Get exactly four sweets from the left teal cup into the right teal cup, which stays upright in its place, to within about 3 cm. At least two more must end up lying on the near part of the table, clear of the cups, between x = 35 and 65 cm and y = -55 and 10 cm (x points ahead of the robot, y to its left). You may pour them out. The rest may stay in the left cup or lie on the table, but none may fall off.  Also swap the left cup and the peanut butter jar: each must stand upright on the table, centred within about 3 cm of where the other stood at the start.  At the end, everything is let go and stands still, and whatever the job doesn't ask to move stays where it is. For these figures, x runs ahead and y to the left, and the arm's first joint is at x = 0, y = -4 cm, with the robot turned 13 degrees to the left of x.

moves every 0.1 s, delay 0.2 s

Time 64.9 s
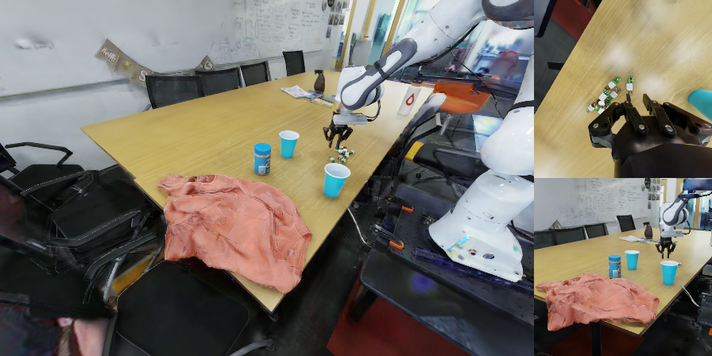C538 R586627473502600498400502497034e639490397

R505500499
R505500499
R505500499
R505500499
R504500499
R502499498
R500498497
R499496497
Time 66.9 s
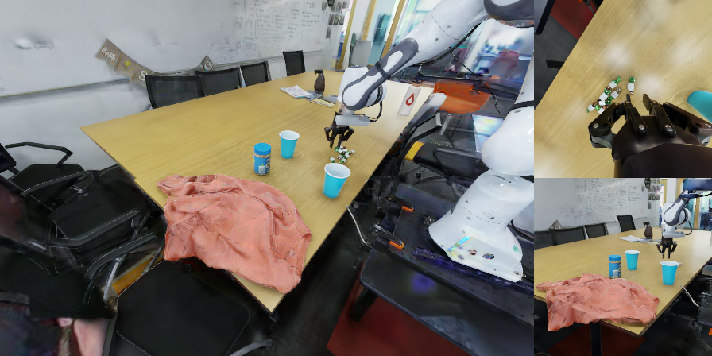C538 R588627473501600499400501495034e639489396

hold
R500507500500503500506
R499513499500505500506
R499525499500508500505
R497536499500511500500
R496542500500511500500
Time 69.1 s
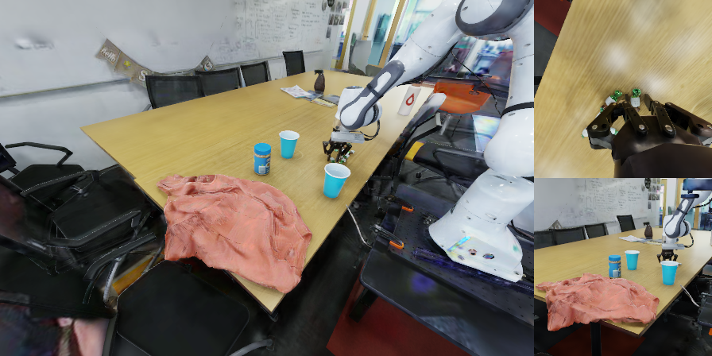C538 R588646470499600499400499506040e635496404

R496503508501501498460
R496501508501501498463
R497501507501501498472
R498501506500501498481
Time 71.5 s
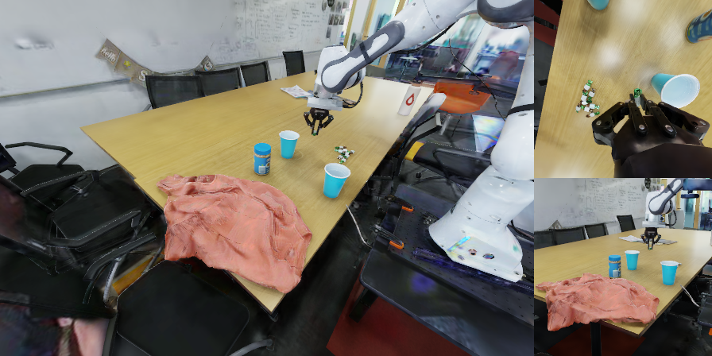C538 R557610474499600501402499522019e629491394

R455507514498509499490
R466509513498508498490
R471510513498507498490
R475509513498507497490
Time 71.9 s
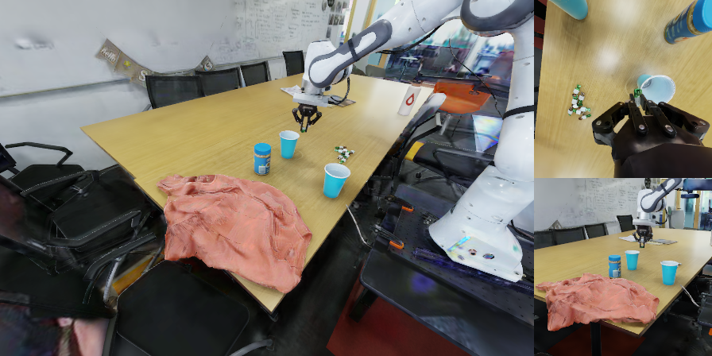C538 R544609475498600501404498527019e624495396

R478509513499506497490
R481508512499506497490
R485508511499505497490
R490508511499505497490
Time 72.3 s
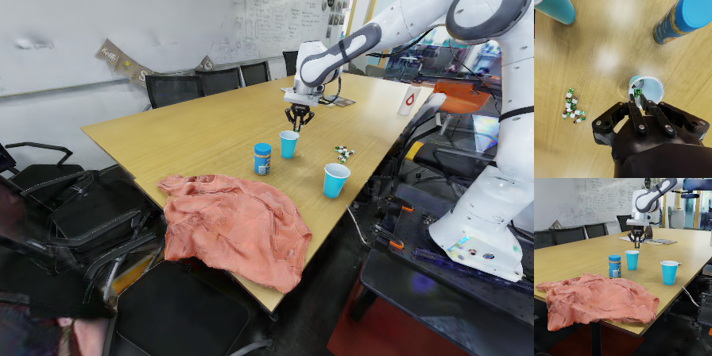C538 R537609476498600500405498530019e620499399

R492508510500505497490
R493508510500505497490
R492508509500505497490
R491507509500505497490
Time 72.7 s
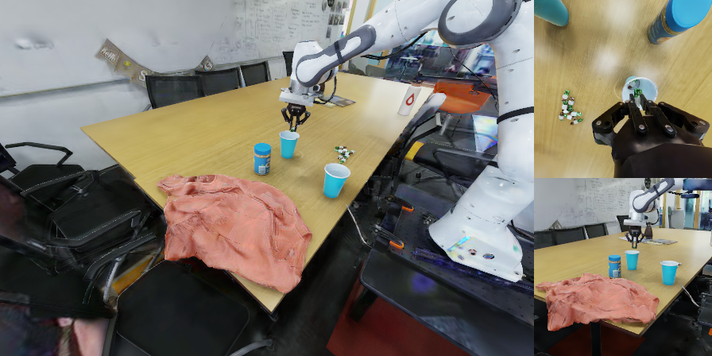C538 R534609477497600500405498531019e618502400

R493507509499504497490
R496508509499504496490
R499508508500504496490
R500508508500504497490
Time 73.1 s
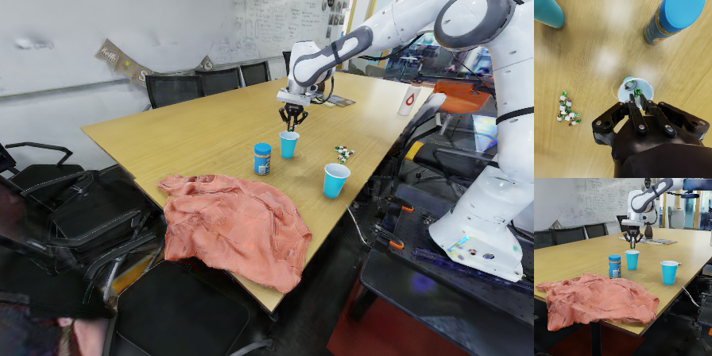C538 R532609478498600499405498532019e617503400

R501508507500504497490
R502507508500504497490
R502507508500504497490
R501507507500503497490
R501507507500503497490
R501507507500503497490
R501507507500503497490
R501507507500503497490
R501507507500503497490
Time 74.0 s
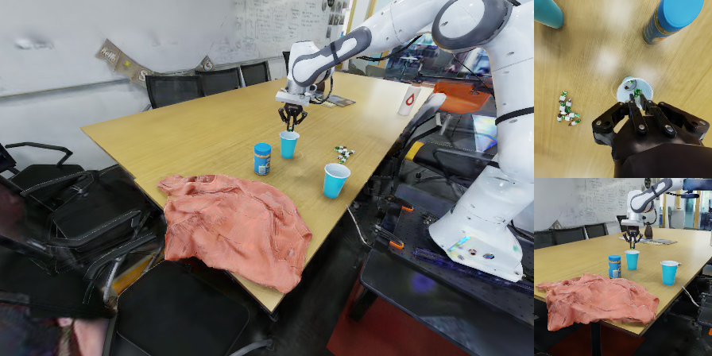C538 R531610478498600499406498533019e616504401

R501505506500502498490
R501503504
R501501503
R502499502
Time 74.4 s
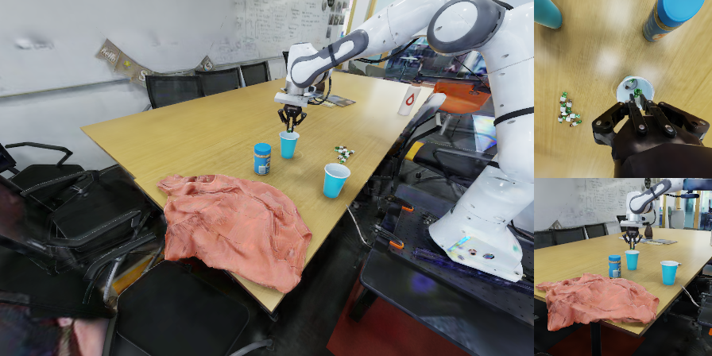C538 R531612479499600498406500535019e616506402

R502499501
R502499501
R503499501
R503499501
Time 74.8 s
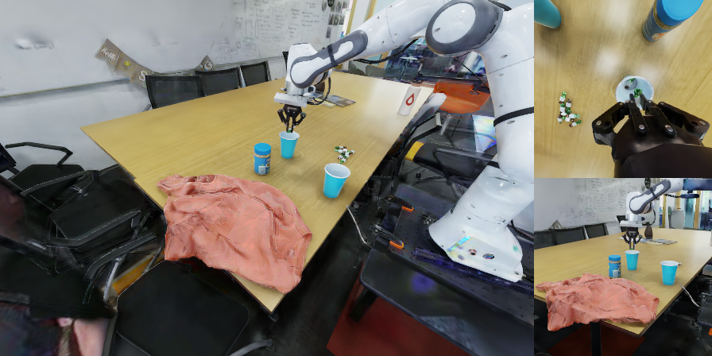C538 R531612479499600499406500535019e615506402

R503500501
R503500501
R503500501
R503500501
R503499501
R502504501
R502509501
R502518501
R501526502
R500531502
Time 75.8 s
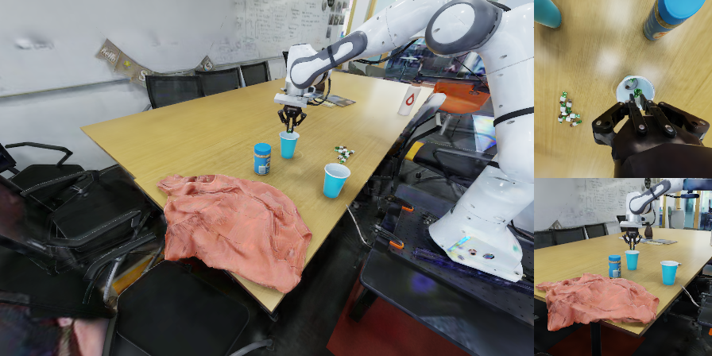C538 R532613479500600498406501535019e615507403

R498532503
R498528503
R498522503
R497513502503500501514
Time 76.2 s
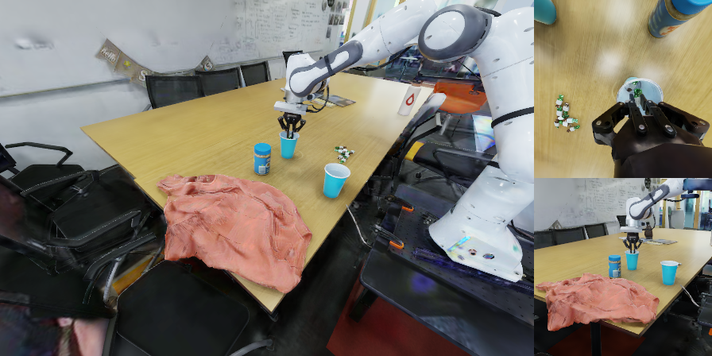C538 R533623479501600497406502535019e613510405

R497506502503500501511
R497501502503500501511
R498499502
R498493502
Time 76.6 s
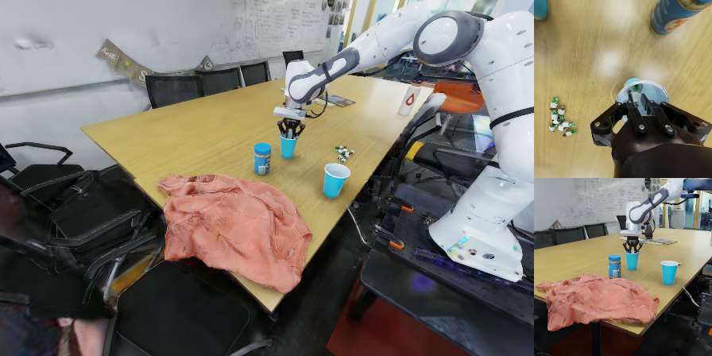C538 R532626479501600497406502535030e613512405

R500486501
R500473500
R501460499
R508457496500501500510
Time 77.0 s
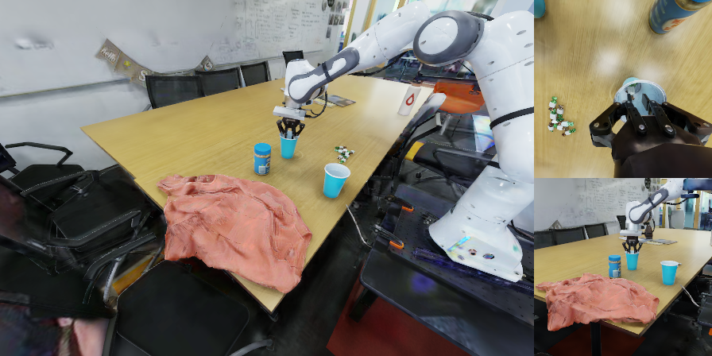C538 R531624480500600499406501535030e613511405

R515458493499502499510
R528471489499505499508
R540483485498507500500
R549493481498508500500
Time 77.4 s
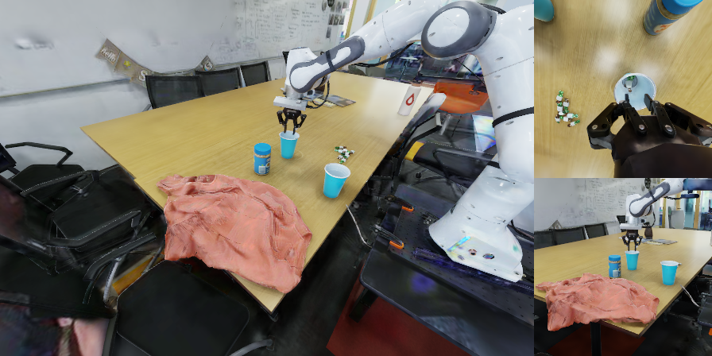C538 R533612482501600501407500537040e615506402

R553497479497509501500
R553498478498509503500
R553499478498509503500
R552500478499508503500
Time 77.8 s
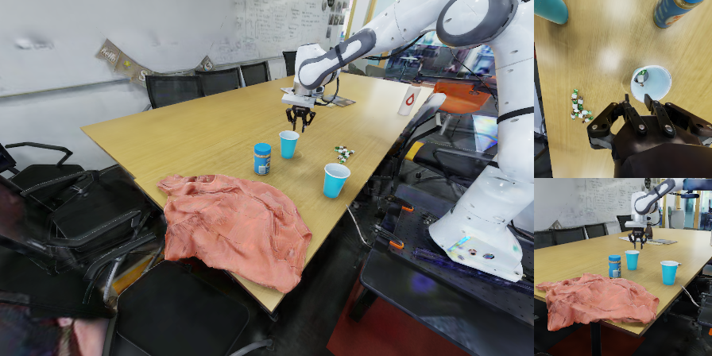C538 R546612481503600501410503544040e620500399

R552501479499508503500
R550503480499507504500
R550505482499506504500
R549506483499505504500
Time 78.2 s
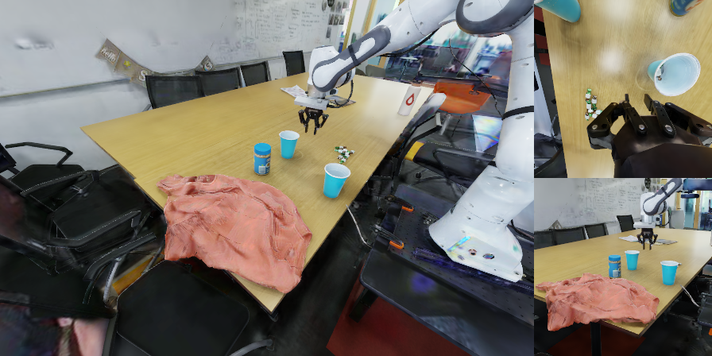C538 R560613479504600500413503550040e626494396

R549506484499504504500
R548506485499503504500
R548506485499502504500
R548506486499502504500
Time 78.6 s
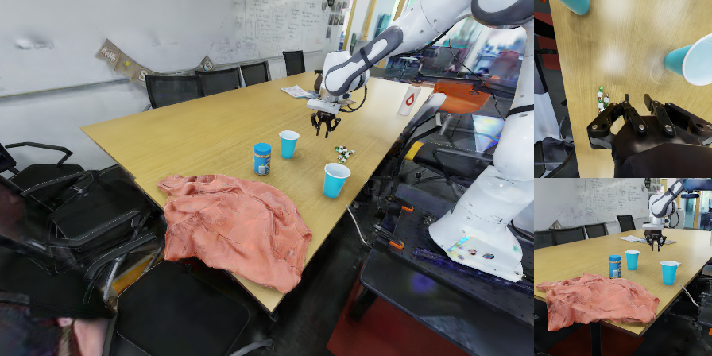C538 R574617477504600500417503556040e631490393

R547506486500502504500
R546505486500501504500
R542504486500501504500
R532502487500500504500
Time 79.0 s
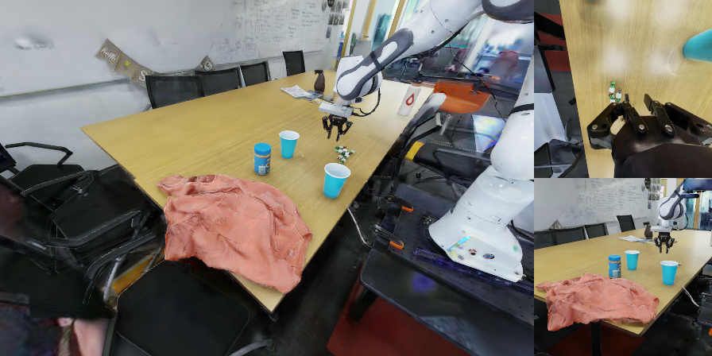C538 R588620477504600500419503559040e635488392

R525504488500500504500
R519506489500500504500
R515507490500499504500
R513507491500499504500
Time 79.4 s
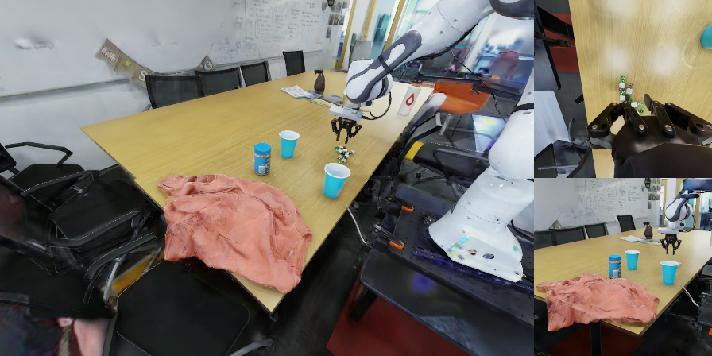C538 R598623476504600499421503561040e638486391

R510505492500499504500
R507505493500499504500
R505506493500499504500
R503508494500498504500
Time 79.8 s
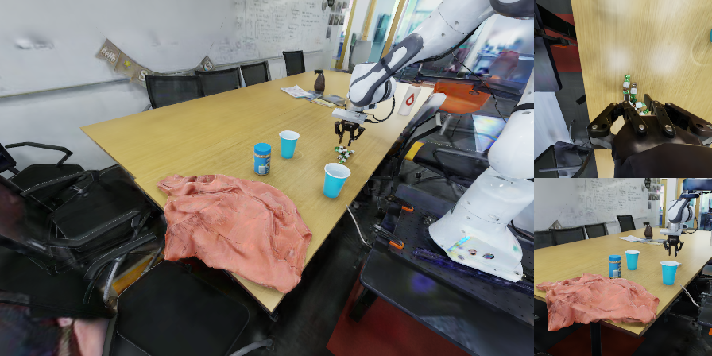C538 R600625475503600499421503561040e639486391

R502509494500498503500
R502509495500498503500
R502507496500499503500
R502505496500499503500
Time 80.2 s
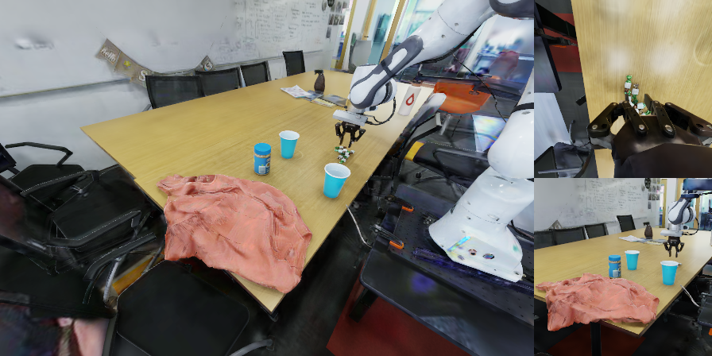C538 R601626474503600499421503561040e639487391

R501503497500499503500
R501502497500498503500
R501502496500498503500
R501502496500498503500
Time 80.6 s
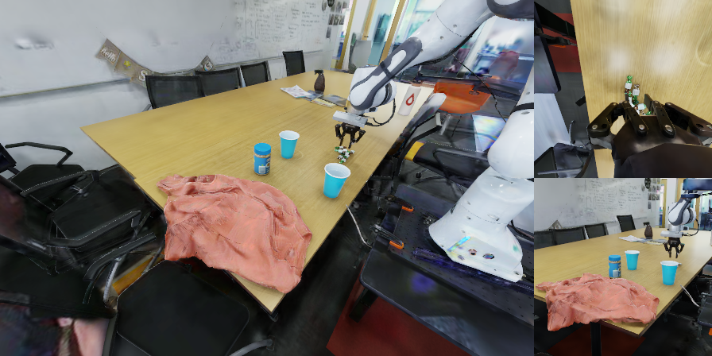C538 R601627474503600499421503561040e638487392

R501502497500498503500
R501502497500498503500
R501502496500498503500
R501502497500498503500
R501502496500498503500
R501502496500498503500
R501502496500498503500
R501502496500498503500
R501502496500498503500
R501501497500499503500
R501500498
R500498498
R499498498
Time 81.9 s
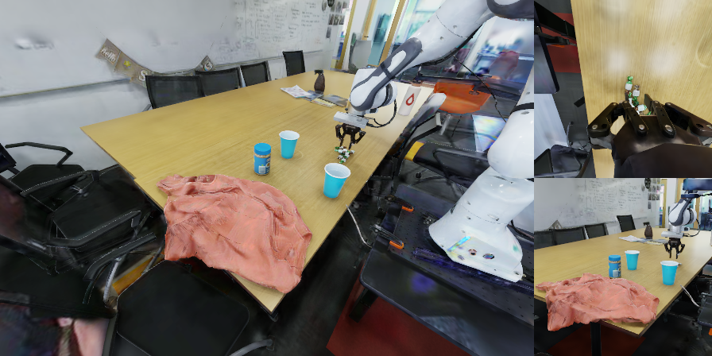C538 R601628474501600499420501560040e639487392

R499497498
R499497498
R499497498
R499497498
R499497498
R499497498
R497502494500499500500
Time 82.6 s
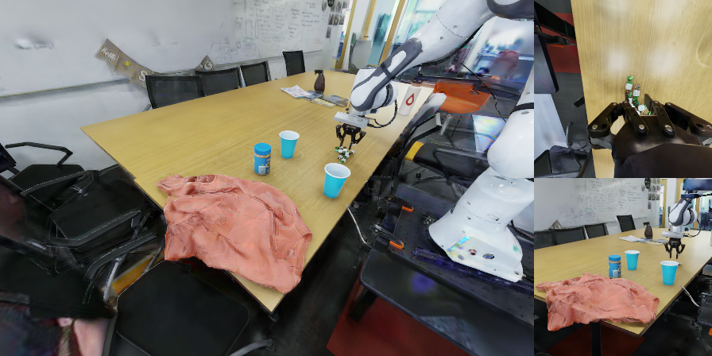C538 R601628474500600499420501560040e639487392

R495507490500498500500
R492517485500496500500
R491526482500495500500
R492534486500496500500
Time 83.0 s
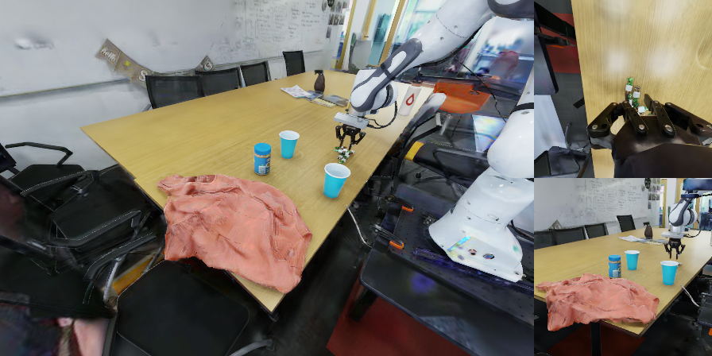C538 R600629472500600499419500559040e638487392

R494539492
R496536498
R497532501
R497524503
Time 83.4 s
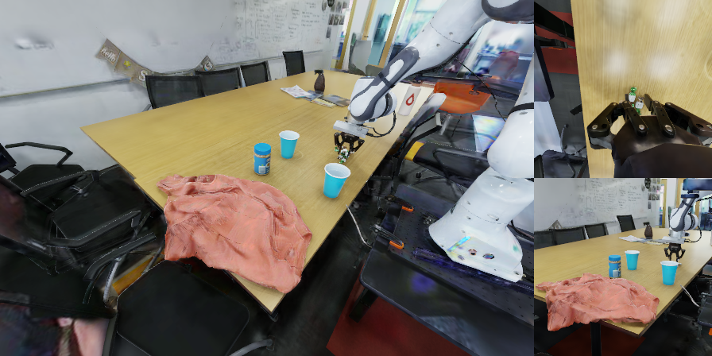C538 R599638467499600499418500557040e637489394

R497518504
R496514505
R496512506
R496511506
